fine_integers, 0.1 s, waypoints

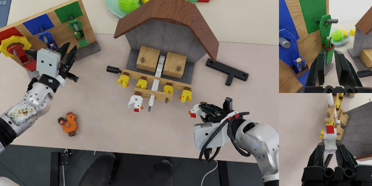R 264 -194 180, 44 51 -74, 76 22 61, 18. L 409 151 172, 93 -30 -19, -31 -95 -4, 16. Camera 141 -49 820, 24 2 -97, 7 -100 0
26378,-19428,17959,15621,23778,10913,1773,40891,15107,17164,22631,-3982,18752,1606

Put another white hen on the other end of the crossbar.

25899,-14558,17002,13919,23051,14709,0,40886,15116,17130,22618,-3987,18703,1669
